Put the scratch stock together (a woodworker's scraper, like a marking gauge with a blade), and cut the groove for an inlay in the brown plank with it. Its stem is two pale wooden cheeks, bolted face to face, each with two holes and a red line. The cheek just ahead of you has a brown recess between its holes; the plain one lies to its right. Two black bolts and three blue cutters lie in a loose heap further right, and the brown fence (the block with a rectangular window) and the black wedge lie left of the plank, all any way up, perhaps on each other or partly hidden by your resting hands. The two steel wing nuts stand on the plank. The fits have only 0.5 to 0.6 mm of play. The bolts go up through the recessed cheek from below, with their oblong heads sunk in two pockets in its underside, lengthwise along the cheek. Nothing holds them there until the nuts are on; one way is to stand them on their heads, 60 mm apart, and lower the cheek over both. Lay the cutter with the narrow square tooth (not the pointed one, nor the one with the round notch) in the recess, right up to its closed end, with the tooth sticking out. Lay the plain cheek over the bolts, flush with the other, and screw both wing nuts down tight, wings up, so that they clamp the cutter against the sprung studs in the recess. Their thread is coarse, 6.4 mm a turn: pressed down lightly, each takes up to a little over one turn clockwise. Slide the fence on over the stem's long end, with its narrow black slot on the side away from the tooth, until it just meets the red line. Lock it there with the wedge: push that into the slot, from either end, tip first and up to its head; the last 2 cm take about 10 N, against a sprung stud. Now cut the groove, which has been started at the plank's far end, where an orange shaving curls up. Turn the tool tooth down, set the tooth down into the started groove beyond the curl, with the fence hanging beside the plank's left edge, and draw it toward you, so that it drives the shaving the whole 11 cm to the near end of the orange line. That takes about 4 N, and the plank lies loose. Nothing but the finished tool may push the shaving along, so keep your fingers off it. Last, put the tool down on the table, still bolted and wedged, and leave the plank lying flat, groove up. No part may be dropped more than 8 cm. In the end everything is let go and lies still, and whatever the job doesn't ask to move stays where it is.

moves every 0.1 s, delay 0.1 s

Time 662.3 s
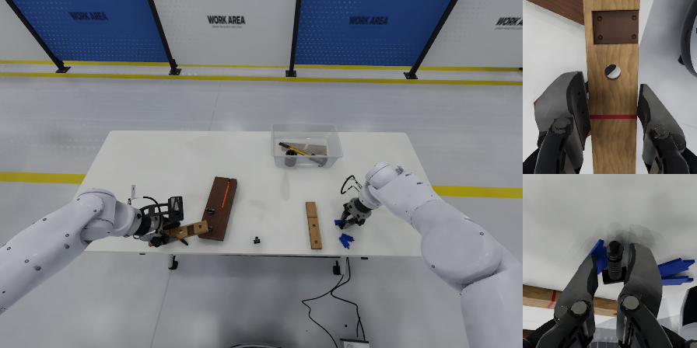C556 R575700327476596488547500412024e584596270 L431673310545588512527499404038e374594232

R503501498500500499476
R503500498500500499476
R503500498499501500487
R502499500500501500491
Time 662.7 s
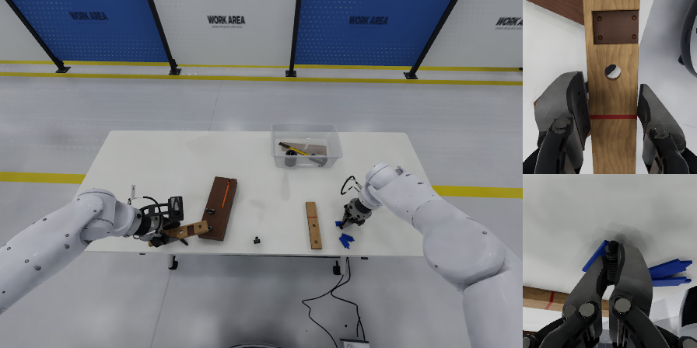C556 R575700326477596487547500412010e584595270 L431673310545588512527499404038e374594232

R501499501500500500491
R501499501500500500491
hold
hold
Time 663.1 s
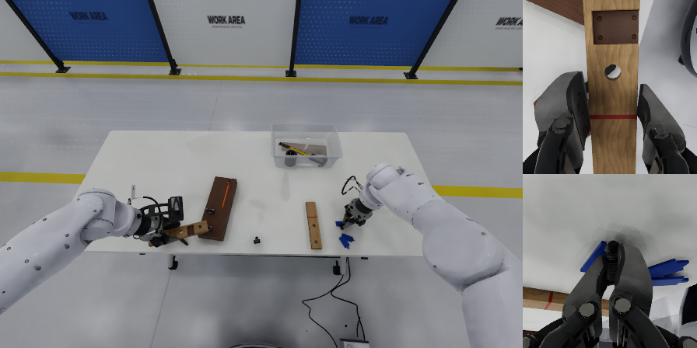C556 R576700326477596487547500412010e584596270 L431673310545588512527499404038e374594232

hold
hold
hold
R499486500
R499472500
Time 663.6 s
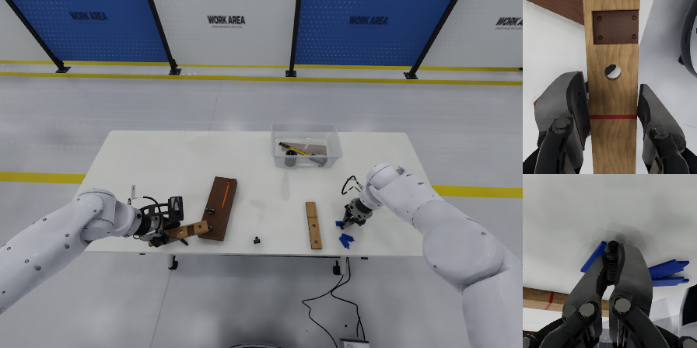C556 R576700326477597487547499412010e585594270 L431673310545588512527499404038e374594232

R491468500506497498491
R482475498511493495491
R471482492512491495491
R469488492513490495491
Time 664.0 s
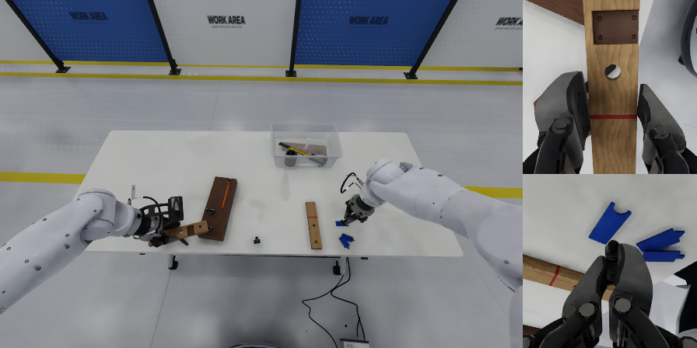C556 R573690327485599497552505415010e594579269 L431673310545588512527499404038e374594232

R470492491513490494491
R471493491513491493491e502481498
R471494492514491493491e499485499
R474495492514490493491
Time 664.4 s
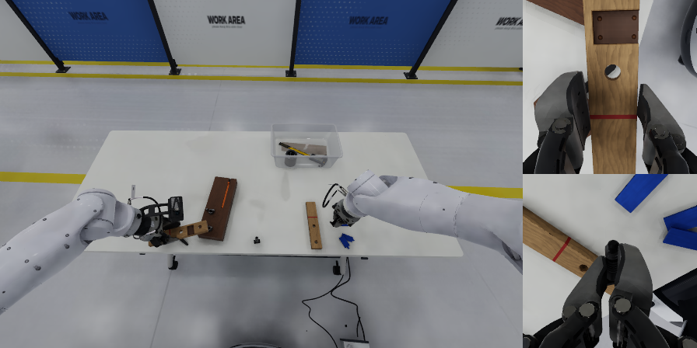C556 R563687325495599516563516424010e597571267 L431673310545588512527499404038e374594232

R472497490513490493491
R472498492514490493491
R471499492514490493491
R472500491513490493491
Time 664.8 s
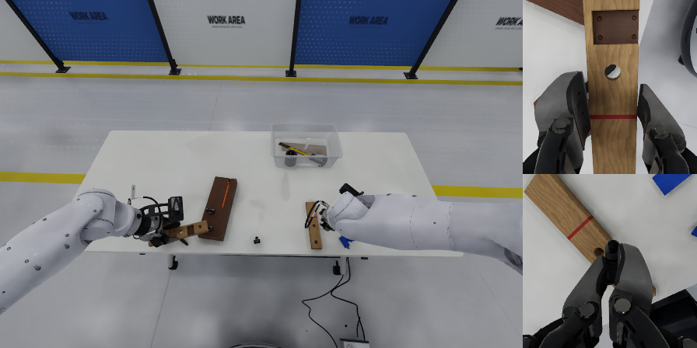C556 R552685324504592539576523439010e594570269 L431673310545588512527499404038e374594232

R471501490513490493491
R472502491513491493491e485517507
R473503490513491492491e484520507
R473503490513491492491
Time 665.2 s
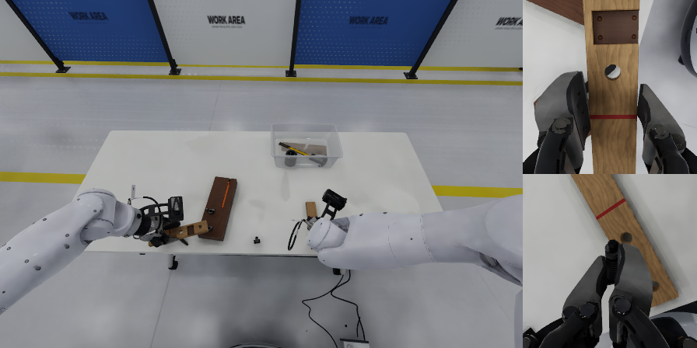C556 R543685322508583556585524452010e588573271 L431673310545588512527499404038e374594232

R472502490513490493491
R473502491513490493491
R475504491513491492491
R474505492514491492491
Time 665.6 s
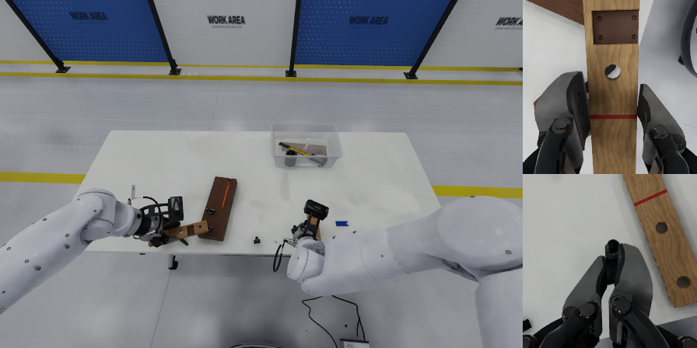C556 R531684320508566574593521471010e576582274 L431673310545588512527499404038e374594232

R475505493514491492491e474529500
R476506492514491492491e475530498
R476508492513492492491
R475509492513491492491
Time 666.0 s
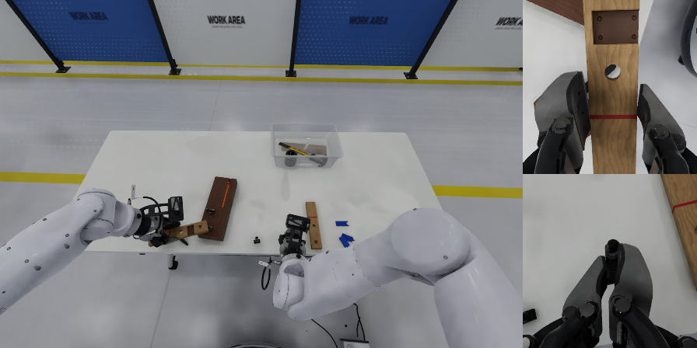C556 R522685318505550586598515485010e566591275 L431673310545588512527499404038e374594232

R476508494514491492491
R479509494513492493491
R486507496508495495491
R490505498507496496491
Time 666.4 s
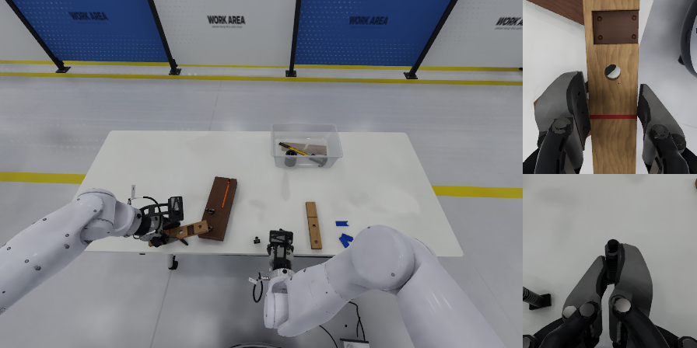C556 R512689314499535594600506498010e549599271 L431673310545588512527499404038e374594232

R489501502509495495491
R491503501507495495491
R492504500505496497491
R496503500503498498491
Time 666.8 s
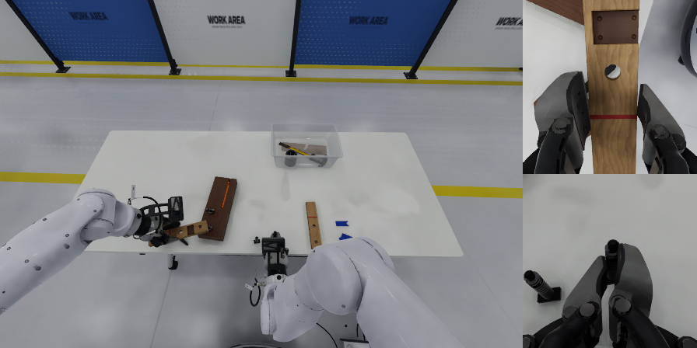C556 R509690315496527596600501504010e533598267 L431673310545588512527499404038e374594232

R497504500
R500507500
R500508499
R500508499
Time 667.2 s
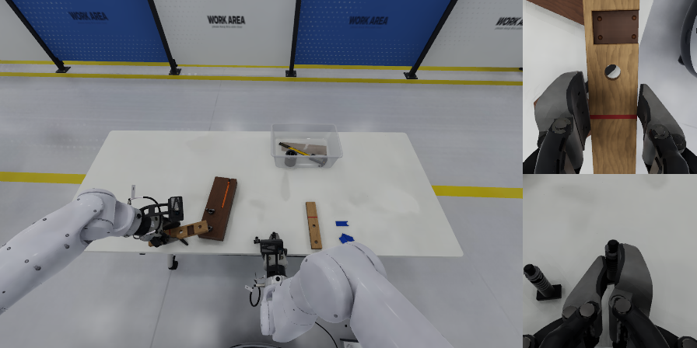C556 R508692315495525597600500505010e531601265 L431673310545588512527499404038e374594232

R500505500
R500502500e505505501
Re505503501
hold
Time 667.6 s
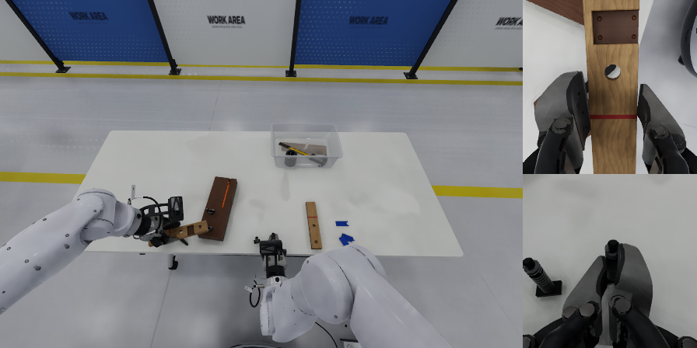C556 R507693315494525597600500506010e532602265 L431673310545588512527499404038e374594232

hold
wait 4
R501502500
R502503499
R502504499
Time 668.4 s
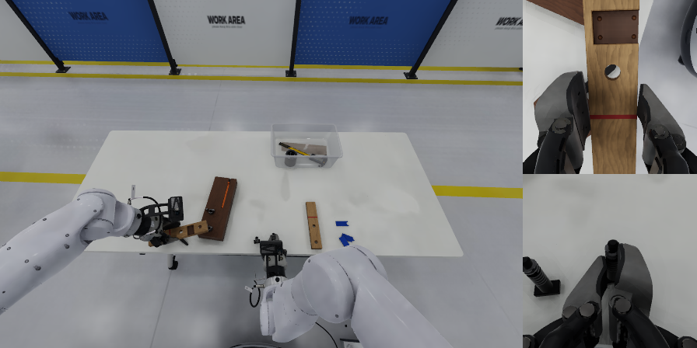C556 R508693314495525597600500505010e532603265 L431673310545588512527499404038e374594232

R501504500
R501502500
hold
hold
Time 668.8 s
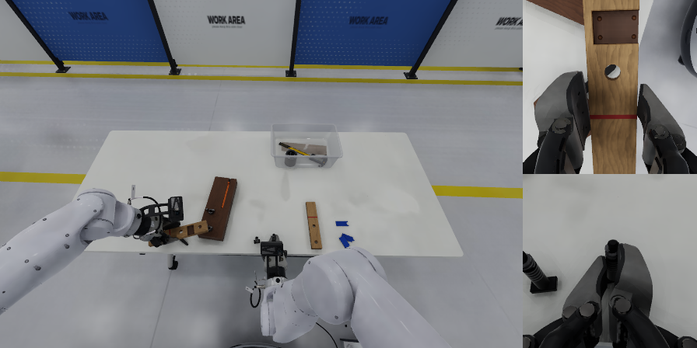C556 R508694314495525597600500505010e533604264 L431673310545588512527499404038e374594232

hold
R500500500501500500525
R500500500501500500525
R499501500500500500520
hold
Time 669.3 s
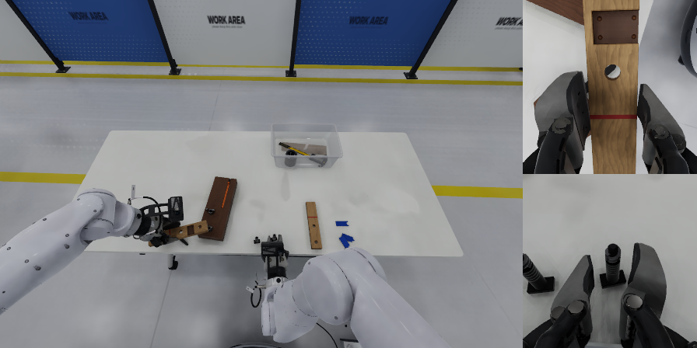C556 R508694314495524597600500505032e532604264 L431673310545588512527499404038e374594232

hold
hold
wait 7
R500500500500500500466
R500500500500500500466
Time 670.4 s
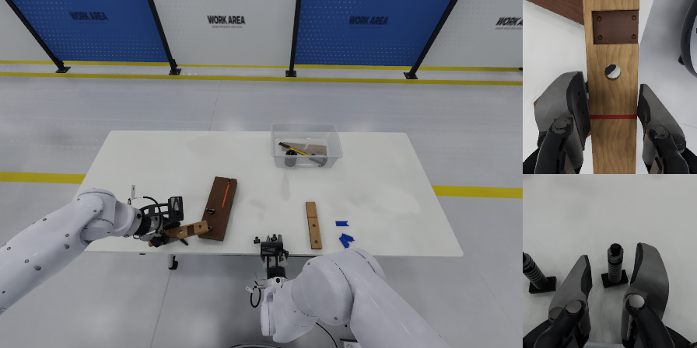C556 R508695314495524597600500505021e532604264 L431673310545588512527499404038e374594232

R500500500500500500479
R500500500500500500491
R500500500500500500491
R500500500500500500491
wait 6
R500499500500501500491
R500498501500502500491
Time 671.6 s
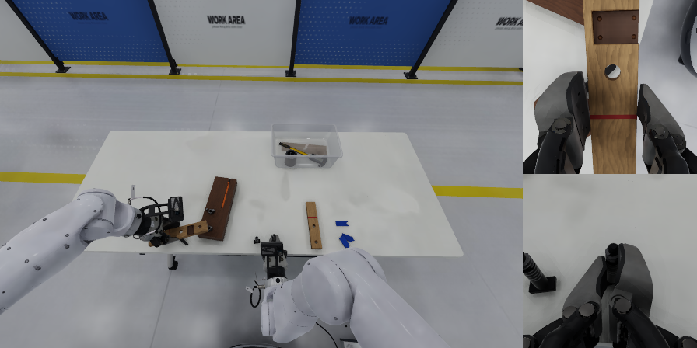C556 R508695314495524597600500505010e532604264 L431673310545588512527499404038e374594232

R499498502500504501491
R498498503500506501491
R498499502500504500491
R498501501
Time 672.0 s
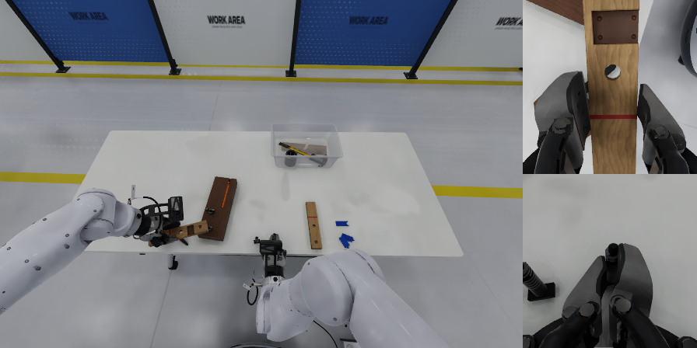C556 R508694315501525597600500499010e532604264 L431673310545588512527499404038e374594232

hold
hold
hold
hold
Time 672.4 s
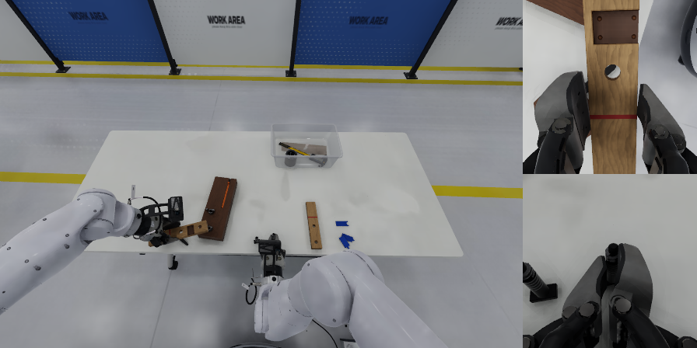C556 R508694315501525597600500499010e532605263 L431673310545588512527499404038e374594232

R500500500500500500525
R500500500500500500525
R500500500500500500519
hold
hold
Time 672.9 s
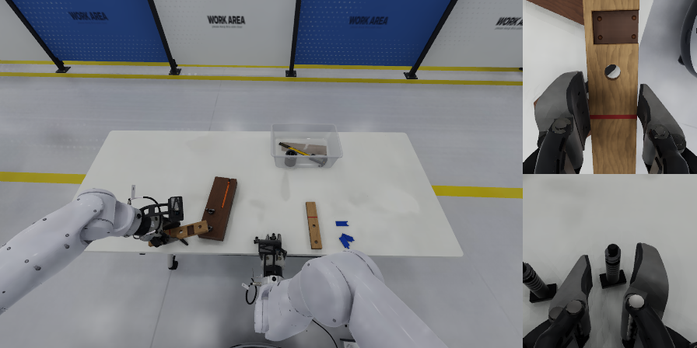C556 R508694315501524597600500499033e532604264 L431673310545588512527499404038e375595232

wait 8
R500495494495500500500 L515503504
R500491489490500500500 L529506507500501500490
R500487488489500500500e519475518 L538506508
R503488488488500500500e527478519 L538506509500502499490
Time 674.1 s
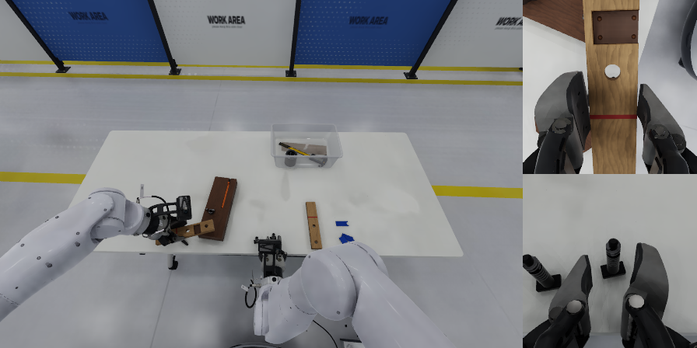C556 R507692312501534594600499500033e534597267 L439675312545589512527500404038e378598236

R507489488487500501500 L538506510
R505489489488499501500 L537506509500502500490
R518493494490496499500 L537506509
R530497498491494498500e537480513 L537506509
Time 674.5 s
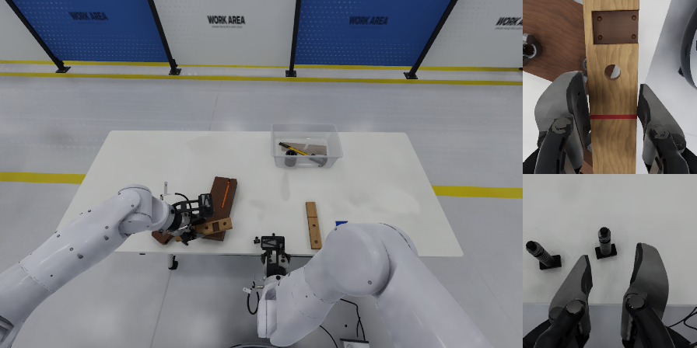C556 R511689307498550586600500503033e543588273 L453678315545589511525499403038e384604243

R538499500491494497500e542481512 L537506509501502499490
R538500498491494497500 L537507509
R536499498491493497500 L537507509
R539500499491494497500 L536507509500502500490
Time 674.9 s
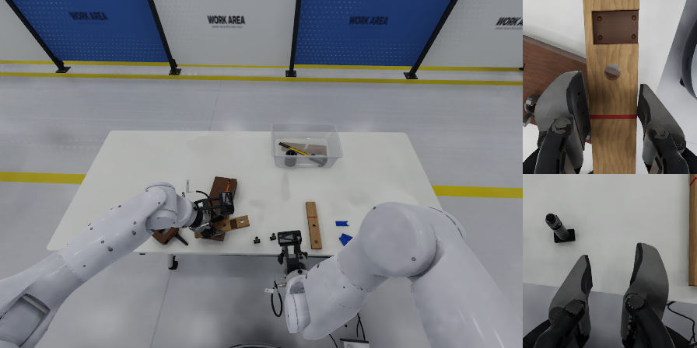C556 R525690306491562578599497513033e556579276 L467681318546588511524500403038e392609250

R538499500492494498500e527475501 L537506509
R539499500492493497500e527476500 L537506510
R539499500492494497500 L537506509
R539499501492494497500 L536507509500502500490
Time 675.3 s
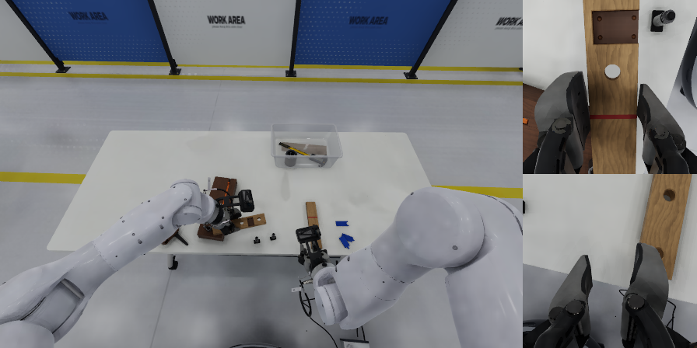C556 R539690305485571569597496525033e564569276 L481683322546588511522500403038e402612257

R539499500491494497500 L537507509
R540499501492494497500 L537506509
R539499501492494497500e520482494 L523503505
R540499501492494497500e520484494 L508501502
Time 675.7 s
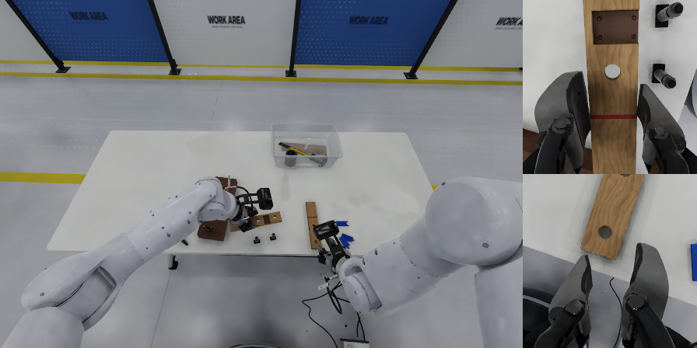C556 R551691304481579558594497534033e569562275 L493686324546588510521500402038e411615261

R536498503493495498500
R524498503496497498500
R520499502497498499500
R517500500496497499500
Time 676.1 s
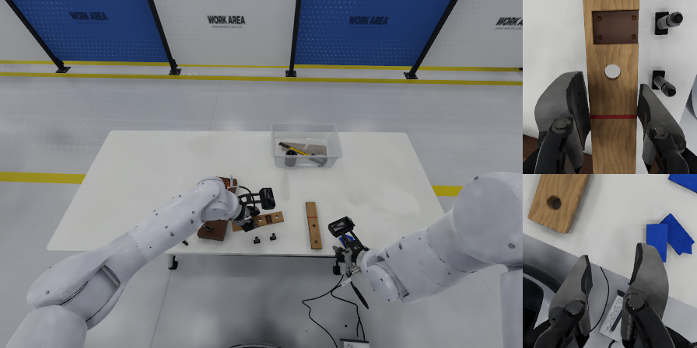C556 R563691304480585549591498541033e573558273 L493686325546588510521500402038e413615262

R519499502496497498500
R514498502497498499500
R512498502498499500500e508497498
R510499501498499500500e509498498
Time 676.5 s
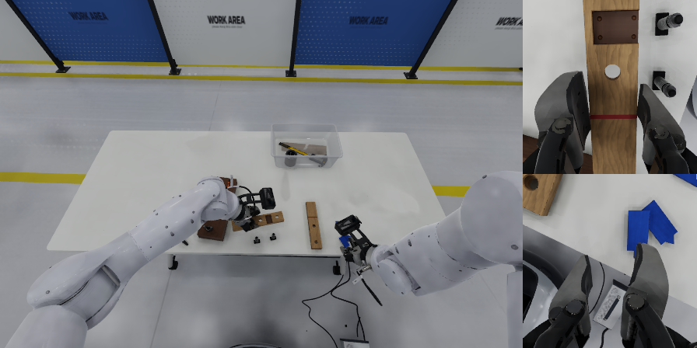C556 R569691304479588544589499545033e575556272 L493686325546588510521500402038e413615262

R509499502499499500500
R508499501499499500500
R508500500498499500500
R507499501
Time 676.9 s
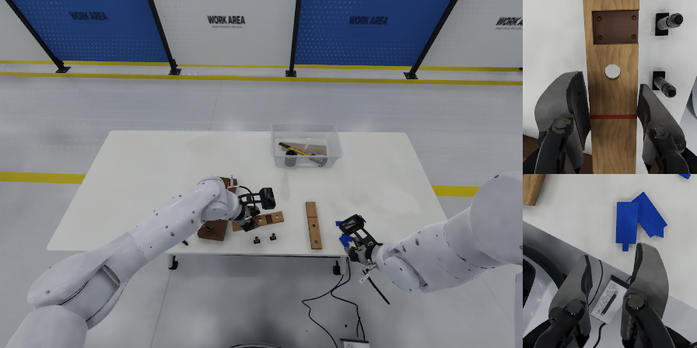C556 R572691304478589541588500547033e577556272 L493686325546588510521500402038e413615262

R504499502
R502499501
hold
hold
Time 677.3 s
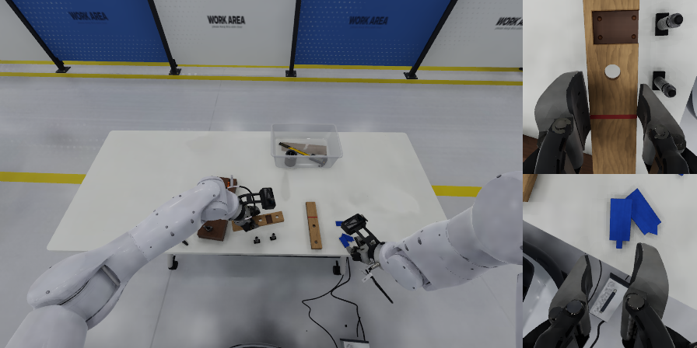C556 R573691304478589540588500547033e577557272 L493686325546588510521500402038e412615262

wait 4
R500510505503501499494 L499500494
R500521511507503499494 L498500489
R497524509505503500495 L495502481500501500490
R496520506502502500500 L493502477
R497510505 L494502484
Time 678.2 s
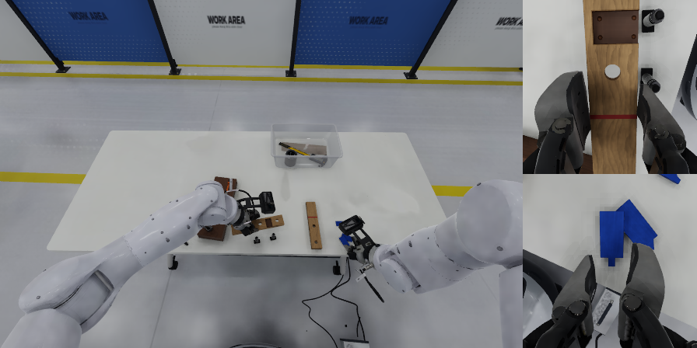C556 R574697307481586546590496544027e578563273 L493685320547588510520501402038e409615260

R497506503 L495502486
R498505503 L495502485
R498505502e504505500 L495502487
R498504501e504504500 L495502490
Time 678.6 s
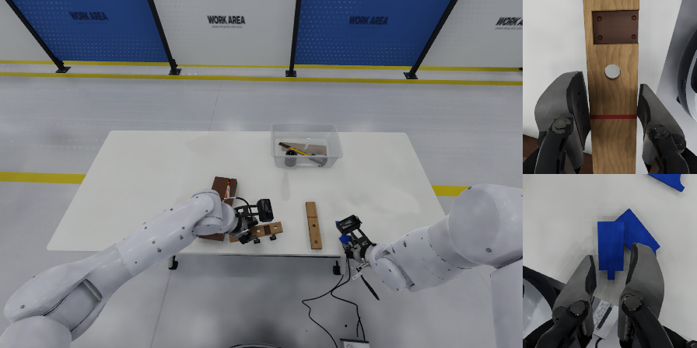C556 R573700309481586547590496544027e578566274 L492686315547588510519500402038e405616257

R498504501 L496501491
R499503500 L497502493
R499502499 L497502496
R499502498 L497501497
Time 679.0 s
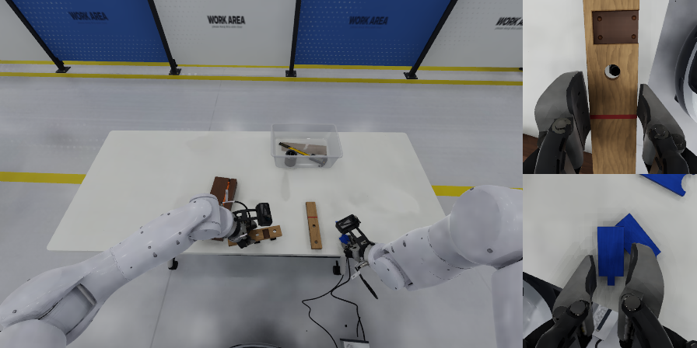C556 R573700310481586548590496543027e579567274 L491686312547588509519500402038e403616255

R499502498 L498503497
R499502498 L499505498
R499502498 L499505499
R499502498 L499505499
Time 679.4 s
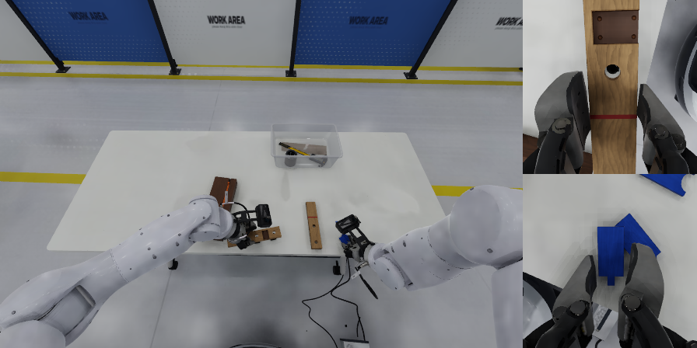C556 R573700310481586548590496543027e579567274 L490687311546588510519501402038e403616255

R499502498 L500505499
R499502498 L500506499
R499502498 L500505499
R499502498 L500505498
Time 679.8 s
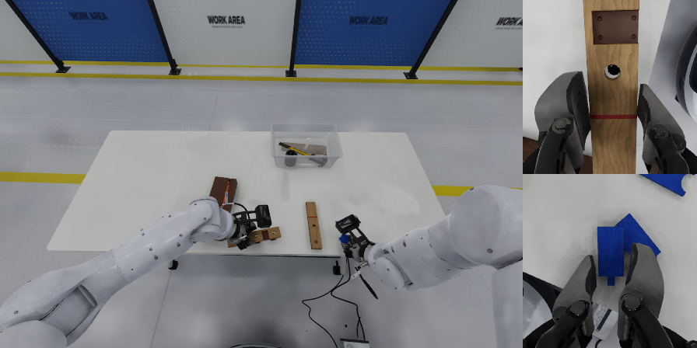C556 R573700310481586548590496543027e579567274 L490688312546588510520501402038e403616255

R499502498 L500504498
R499502498 L500503499
R499502498
R499502498
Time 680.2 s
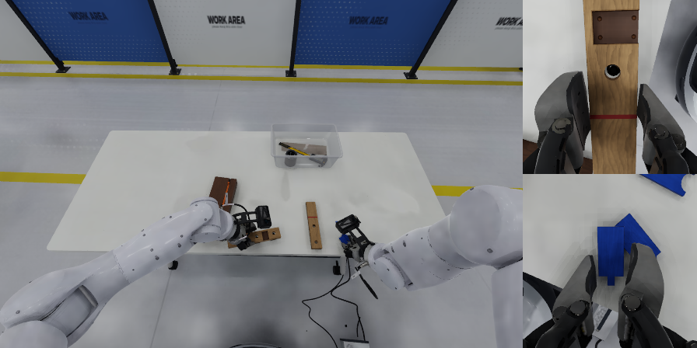C556 R573700310481586548590496543027e579567274 L490689311546588510520500402038e404617255

R499502498
R499502498
R499502498
R499502498
R499502498
R499502498 L500500499
R499502498 L499500499
R499502498 L499501500
R499502498 L499502500
R499502498 L499503500
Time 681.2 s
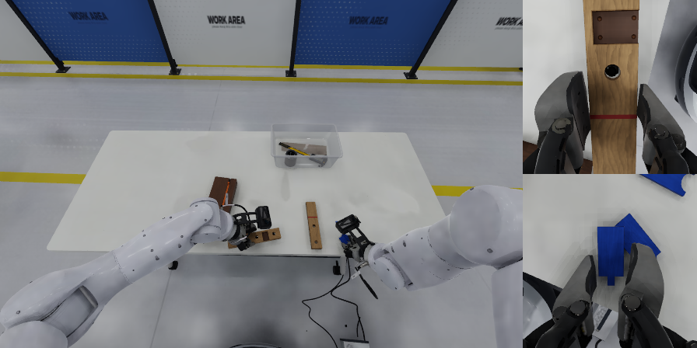C556 R573700310481586548590496543027e579567274 L490690311546588510520500402038e404617254

R499502498 L500503500
R499502498 L500503500
R499502498 L500503499
R499502498 L500502499
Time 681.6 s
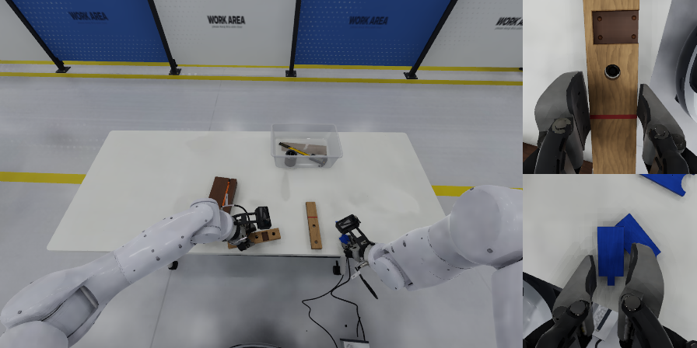C556 R573700310481586548590496543027e579567274 L490691311546588510520500402038e404617254

R499502498
R499502498
R499502498
R499502498
R499502498
R499502498
R499502498
R499502498
R499502498
R499502498
R499502498
R499502498 L500503500
R499502498 L500506500
R499502498 L500506500
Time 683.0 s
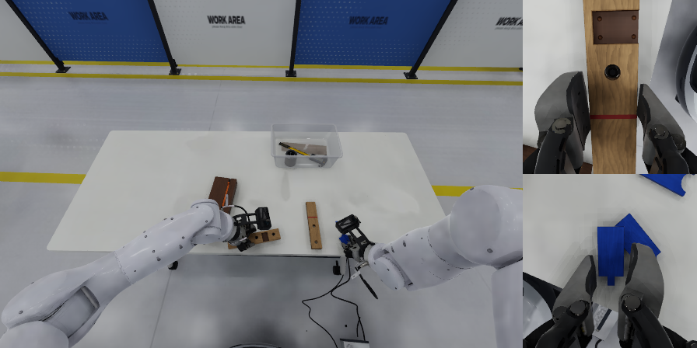C556 R573700310481586548590496543027e579567274 L490692311546588510520500402038e404617254

R499502498 L500505500
R499502498 L500506500
R499502498 L500505500
R499502498 L500506500
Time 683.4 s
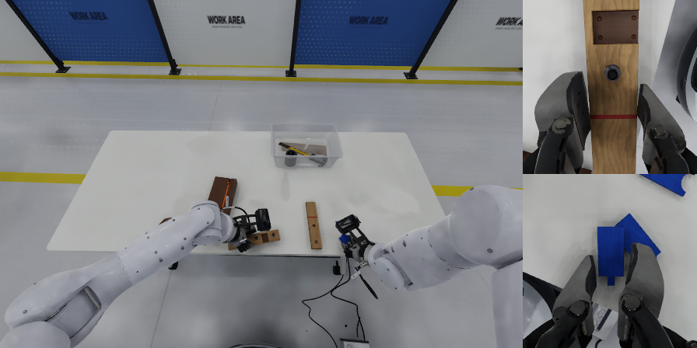C556 R573700310481586548590496543027e579567274 L490694311546588509520500402038e405618254

R499502498 L501506500
R499502498 L501505500
R499502498 L501505500
R499502498 L500506500
